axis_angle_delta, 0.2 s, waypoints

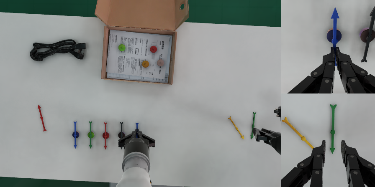R 406 -368 48, 0 0 -100, -7 -100 0, 25. L 392 53 35, 11 1 -99, -1 100 1, 3. Camera 589 40 835, -7 0 -100, 2 -100 0

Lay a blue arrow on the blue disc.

right position: 0.0 0.0 0.0; gripper: 2.4
left position: -0.1 0.0 -0.7; rotation: 0.41 0.82 0.40 0.2; gripper: 0.0
